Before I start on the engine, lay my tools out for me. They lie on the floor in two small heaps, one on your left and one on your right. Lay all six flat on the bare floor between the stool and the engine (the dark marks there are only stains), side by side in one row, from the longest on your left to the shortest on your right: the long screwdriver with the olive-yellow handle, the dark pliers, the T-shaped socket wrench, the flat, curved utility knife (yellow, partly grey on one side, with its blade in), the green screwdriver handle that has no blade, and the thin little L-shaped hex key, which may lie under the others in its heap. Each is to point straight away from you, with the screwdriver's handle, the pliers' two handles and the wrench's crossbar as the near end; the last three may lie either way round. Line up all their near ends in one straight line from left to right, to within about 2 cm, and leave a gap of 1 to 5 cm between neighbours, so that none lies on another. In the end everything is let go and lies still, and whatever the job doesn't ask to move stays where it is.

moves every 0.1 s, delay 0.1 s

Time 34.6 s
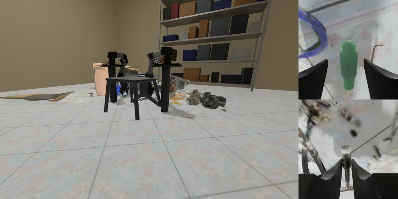C514 R501584615516597516585495448016 L419586652517591537598487487062

R509523476495499498490 L502509489
R508520478495500498490 L502509487
R506513484496500498490 L502509487
R503505493 L502509487
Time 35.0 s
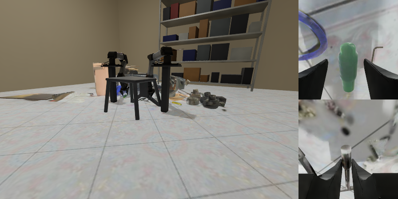C514 R502590610517598513585491449016 L420586652517591538598487488062

L502509487
L502509487
L501508489
L499506493
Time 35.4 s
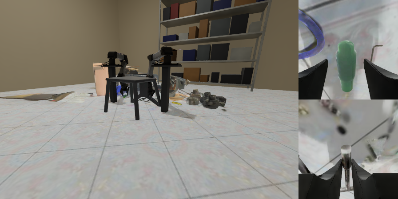C514 R503590609518598512585491449016 L420587650517591536598486488062

L499503498
hold
hold
hold
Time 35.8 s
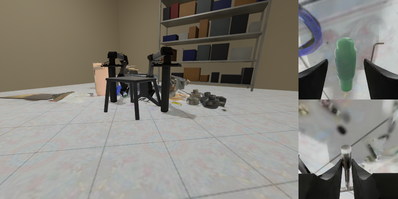C514 R503590609518598512585491449016 L420588649517592536598486488062

hold
R500500500500500500528 L499500499500500501460
R500500501500500500528 L500500500500500500460
R500500500500500500522 L500500500500500500469
R499500501 L499500500500500500484
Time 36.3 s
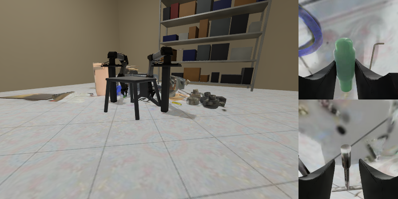C514 R503590609518598512585490449042 L420588649517592536598486488029

L499500499500500500485
L499500499500500500485
hold
hold
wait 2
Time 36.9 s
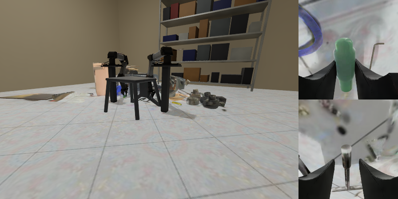C514 R503590610518598512585490449043 L420588649517592536598486488029

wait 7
R497490508502500501500 L503492511503500500490
R493479518504500502500 L505485522505500499490
R493476518504500502500 L505477525506500499490
R493472518505500502500 L505470526506500499490
R492464519505500502500 L509455518506500499490
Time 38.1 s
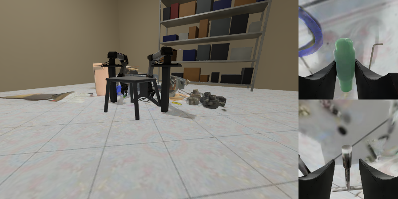C514 R503589609518598512585490449043 L421586651517591537598486488029

R491458521505500503500 L513446509504500499490
R496451515505501503500 L534446489502502499490
R503446506504502502500 L554451475501503498490
R525449494504514502500 L568465464500504498490
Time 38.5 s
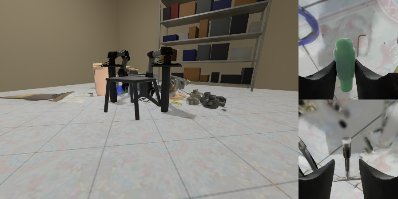C514 R503582609518598512585491449043 L427573647518591538598487483029

R545454487504527503500 L571476461499502498490
R561468480504542503500 L577482468502500497490
R569480478505553504500 L584483473503498495490
R566488477506558503505 L587482475504498494490
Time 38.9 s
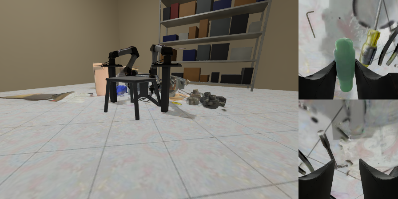C514 R516572601520598508570492429043 L449568629522593531594488469029

R563490476506559503505 L591481476504498493490
R562490480507560502500 L592478474504499492490
R564490483508561501500 L592478471504500492490
R562497473506561500500 L583486468503500495490
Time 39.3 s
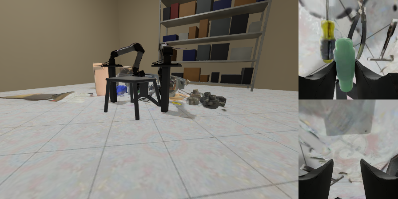C514 R537573588521598497517493402047 L473567615524593529591488461029

R560504461503561499500 L575493465502501497490
R558503461502557499500 L578491465502502496490
R556503462502553499500 L580491464502503496490
R548503466502540499500 L578497462501503497490
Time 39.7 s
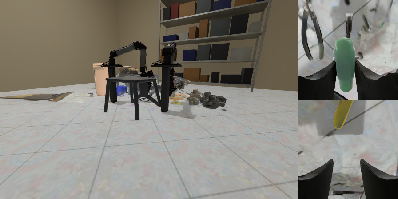C514 R558574577517598488457496410047 L498565601527592527588488454029

R540503469501528499500 L577501461501503497490
R527502476500516500500 L567516467501501497490
R519501481500508501500 L557528473502500497490
R511497490500504500500 L533538486
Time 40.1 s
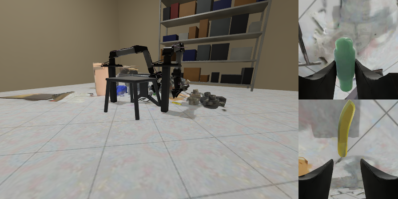C514 R571576570514598485433499426047 L523569587530592525584487448029

R507493496 L514542496502497499490
R504493497 L504532502501497500490
R505493499 L504520504501497500490
R505493499 L510502503501498498490
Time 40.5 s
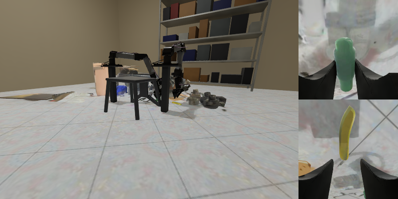C514 R572576569514598485431499428047 L525584584529592525584488448029

R505493499 L515489502501498496490
R505493499 L515486502501498496490
R505493499 L514486502501498496490
R505493499 L514486502501498497490
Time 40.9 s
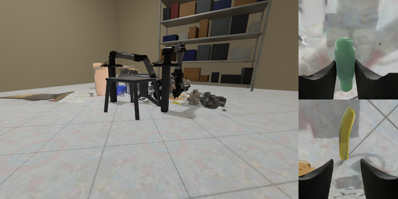C514 R572576569514598485431498428047 L525586584529592525585488448029

R504494501 L513487502501498497490
R504495503 L513487502501498497490
R502496503 L513487502501498497490
R501498501 L512487502501499497490
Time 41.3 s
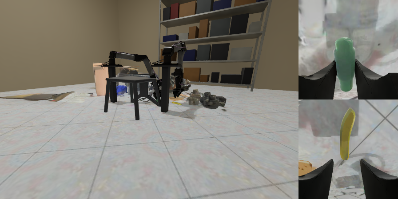C514 R573574569514598485431499428047 L525586584529592526585488448029

L512487501
L512488501
L512488500
L511489500
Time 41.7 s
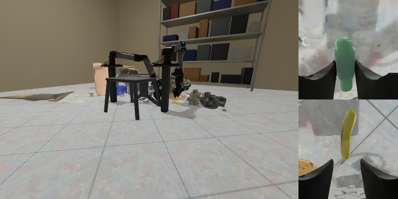C514 R573574569514598485431499428047 L526585585529592527585488449029

L509491500
L505495500
hold
hold
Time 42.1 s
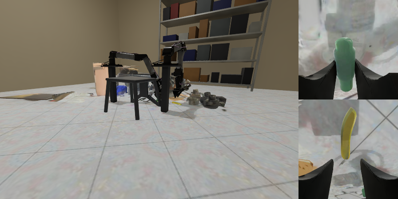C514 R573574569514598485431499428047 L529583585531591527585486449029

L499502500
L499502500
L499502500
L498502500
L497503500
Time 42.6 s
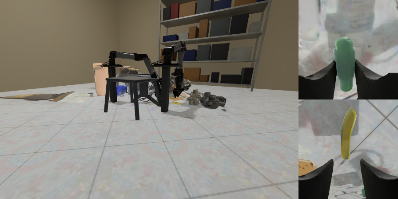C514 R573574569514598485431499428047 L529582585532591527585485449029

L497502500
L497502500
L497502500
L497502500
L497502500
R500507498 L495508501500500502490
R500514497500501501500 L492513502501500503490
R500527497500502501500 L493516501
R499540496500503502500 L490522502
R496544494499503502500 L483526502501500504490
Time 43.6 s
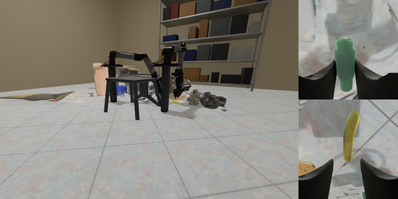C514 R575577570514598486430500429047 L532581584534590527584484449029

R495541494499502502500 L478529502501500505490
R496532497 L479525502501500505490
R496525498 L483521502500500504490
R497516499 L485518501500500504490
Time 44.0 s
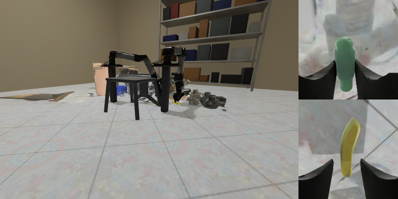C514 R575587569514598484429498429047 L531583585533591527585485449029

R498511500501501501500 L485518501500500504490
R497509500 L485517501500500504490
R496509498 L489512501
R496509497 L495505501
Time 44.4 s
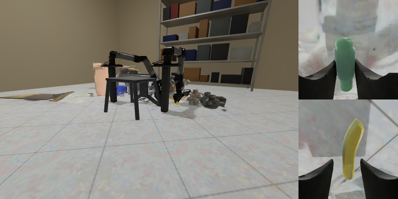C514 R575588570514598485429499429047 L527587585530592527585487449029

R496509498 L502498500
R496509498 L502498500
R495509498 L502498500
R495508496 L502498500
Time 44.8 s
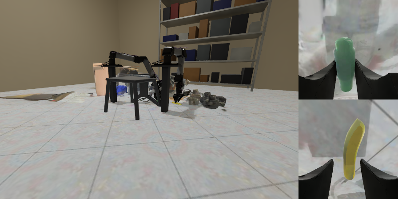C514 R575589570514598485429499429047 L527588585529592527585488449029

R496506496 L502498500
R498503499 L502498500
L502498500
R501500502 L502498500
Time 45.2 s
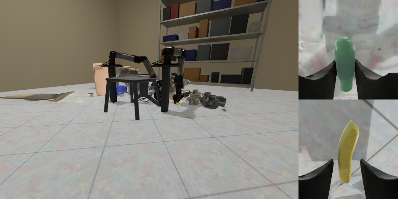C514 R574591569512598485429498430047 L527588585529592527585488449029

L502498500
L502498500
L502498500
L502498500
L502498500
L502499500
L502499500
L502498500
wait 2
R500500500500500500460 L501499500500500500528
R500500500500500500460 L501499500500500500528
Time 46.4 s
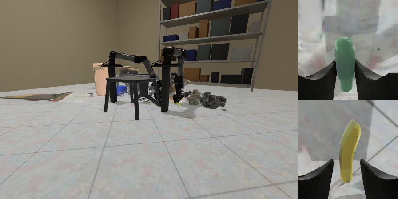C514 R574591569513598485429498430038 L527588585529592527585488449032

R500500500500500500477 L501499500500500500520
R500500500500500500480
R500499500500500500480
R500500500500500500480
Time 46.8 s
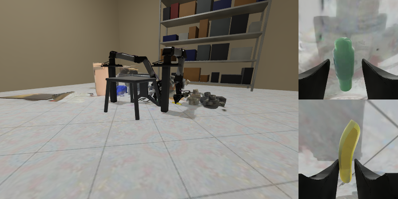C514 R574591569513598485429498430026 L527588585529592527585488449055

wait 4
L510488500500500497500
L521475499500500494500
R506491509502500498490 L519472500500500494500
R512483518505500497490 L516472500500500495500
R512477518504500497490 L509473501500500496500
R512470518504500497490 L502476502
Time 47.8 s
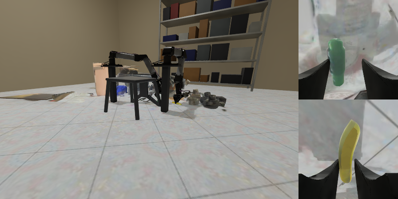C514 R574590569513598485429499430026 L532581584534590527584483449055

R507458515503498498490 L489475505500500501500
R500449509502497499490 L480473508
R481447512501482499490 L464470521501499502500
R465449517501468498490 L450469532501499502500
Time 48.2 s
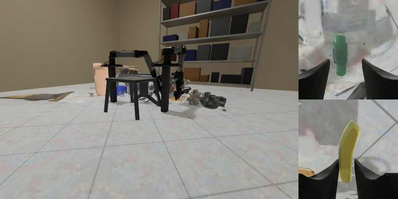C514 R575580570514598487429501429026 L528573586534590527585483450055

R451461523501453498490 L436479543500497504500
R448470526501445498490 L428490548500495506500
R449478525501442498490 L422501548500495508494
R449481524501441497490 L420505545499495509494
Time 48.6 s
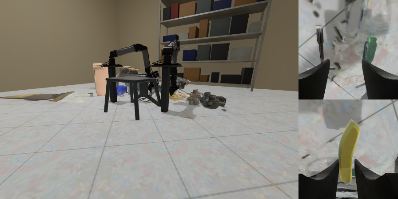C514 R559570575518598495467501406026 L509567602530591530589485457054

R448483530502441497490 L421505544499496509493
R446483536503440497490 L424502545499496507500
R446489529501440498490 L417508540498497509500
R445495522499440499490 L407515535496497512500
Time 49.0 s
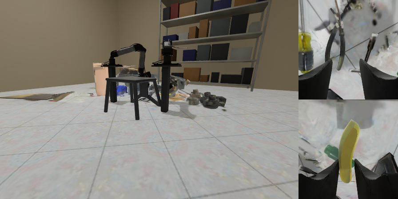C514 R541568581519598505526500403026 L483569619519593532594492468047

R444500519499440499490 L409514533495497512500
R443505515498440500490 L411514531495498511500
R448522512498451500490 L415514525495500510500
R453536507497462499490 L419513520494502510500
